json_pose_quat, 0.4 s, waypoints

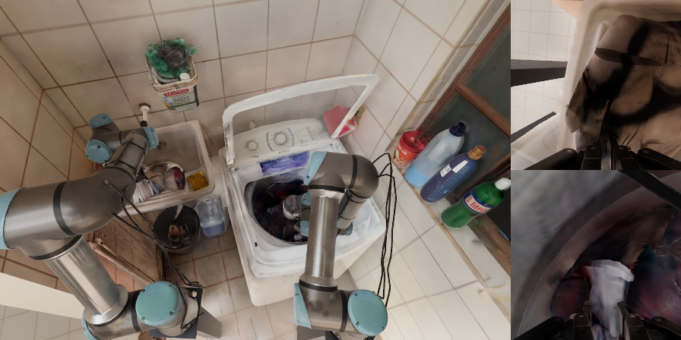R 437 -225 347, -14 -5 -99, 60 79 -12, 30. L 481 512 768, -20 -26 -94, 84 46 -31, 11. Camera -105 14 1737, 56 2 -83, 4 -100 0
{"right": {"position": [0.437, -0.225, 0.347], "rotation": [0.059, -0.320, -0.945, 0.044], "gripper": 0.030}, "left": {"position": [0.481, 0.512, 0.768], "rotation": [0.023, -0.494, -0.853, 0.166], "gripper": 0.011}}

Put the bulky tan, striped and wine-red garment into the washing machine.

{"right": {"position": [0.438, -0.225, 0.346], "rotation": [0.059, -0.321, -0.944, 0.044], "gripper": 0.062}, "left": {"position": [0.480, 0.512, 0.774], "rotation": [0.021, -0.495, -0.853, 0.164], "gripper": 0.000}}
